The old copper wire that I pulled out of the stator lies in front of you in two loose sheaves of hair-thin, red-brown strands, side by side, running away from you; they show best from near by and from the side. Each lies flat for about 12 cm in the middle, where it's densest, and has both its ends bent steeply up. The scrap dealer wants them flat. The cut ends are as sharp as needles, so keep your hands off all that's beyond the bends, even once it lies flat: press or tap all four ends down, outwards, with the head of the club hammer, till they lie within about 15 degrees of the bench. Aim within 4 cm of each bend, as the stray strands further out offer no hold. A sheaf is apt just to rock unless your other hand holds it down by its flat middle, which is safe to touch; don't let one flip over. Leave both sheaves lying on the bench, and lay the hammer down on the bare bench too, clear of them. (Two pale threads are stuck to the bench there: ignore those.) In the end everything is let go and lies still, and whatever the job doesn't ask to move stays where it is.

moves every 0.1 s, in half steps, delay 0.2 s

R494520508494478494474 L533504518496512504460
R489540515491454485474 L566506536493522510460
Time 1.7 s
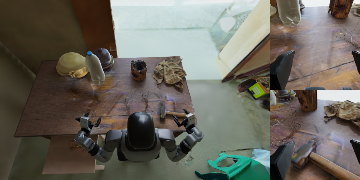C562 R573725330459527587591502542081e563735265 L438730326531527591595494469082e456738264

R485556519487438481486 L607510559489536515460
R485562519485436479500e560466530 L630512570485544521475e459492542
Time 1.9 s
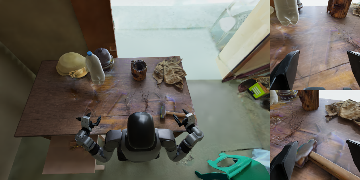C562 R572727330454530583587501548064e565734266 L441731327535528589594494466058e455738264

R483562519485436479500e566454530 L644518573483550521487e446488565
R481560519487434481500 L650522567481552519500
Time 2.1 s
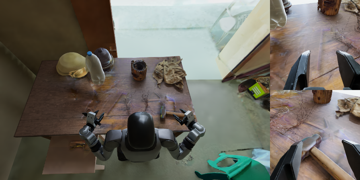C562 R571732332441536572577498564057e570732268 L450731333543533584590498456031e453739267

R481558519489436485500 L657526560481552517500
R483558517487436485500 L655534552477550521500
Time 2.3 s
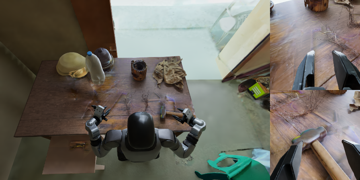C562 R570738334431545557562497578057e576728271 L462732340552540576582502443024e449737274

R485556513487438485500 L656542542477548523500
R487554513487440485500 L650546537474546524500
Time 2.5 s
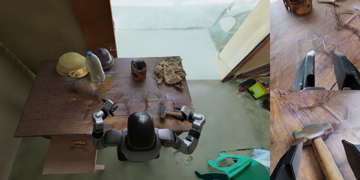C562 R568743336424551540545497589057e581723277 L476733346562545564571504430023e446736286

R492536503491464491500 L648550533476546525500
R502520496494486498500 L648548535478544525500
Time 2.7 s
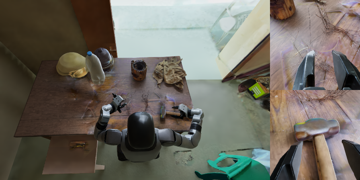C562 R567748338421557522526498597057e585717285 L491735350568552552559504419023e448734299

R500506494 L642560529483536521500
R504492506 L639566527489528517500
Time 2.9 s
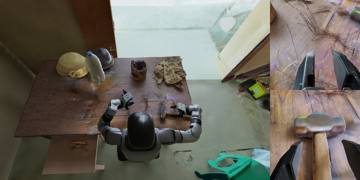C562 R566751337421560511515502599057e586714292 L504738353571559537546501411023e453732310

R503488510506502500500e506480506 L607564519495514512500
R503486510506502500500e508478506 L579552517502506508500
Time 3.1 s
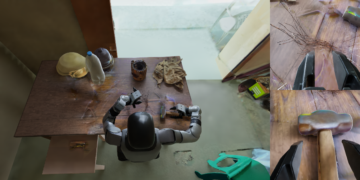C562 R566753336420559509514504599057e586714292 L518743355572565525535498406023e461729317

R502490508 L541524513
R500496506 L517502513506500500500
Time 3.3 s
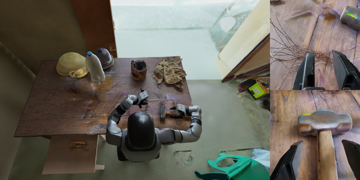C562 R566752336420560510514503599057e586713292 L527749356570568520531496405023e468730319

R502496504 L505488510508500498500
R502498502 L503484510508500498500
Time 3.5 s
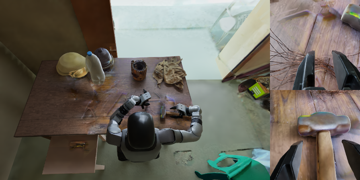C562 R566752336420559510514502599057e586712292 L530753356570569519530495405023e471730319

L503486510506500500500
L503486508
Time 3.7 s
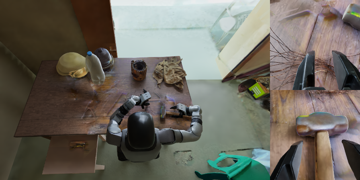C562 R566751337420559511515502599057e586712292 L530753356570569520531496405023e471730319

L502490506
L502494504
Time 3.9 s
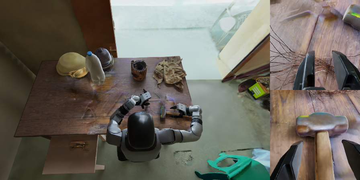C562 R566751337420559511515502599057e586712292 L530752357570569521531497405023e471730319

L502494504
L502496502
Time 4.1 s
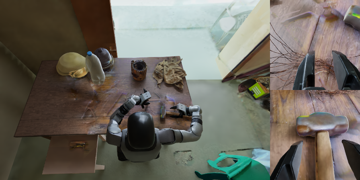C562 R566751337420559511515502599057e586711292 L530752357569569521531498405023e471730319

hold
hold
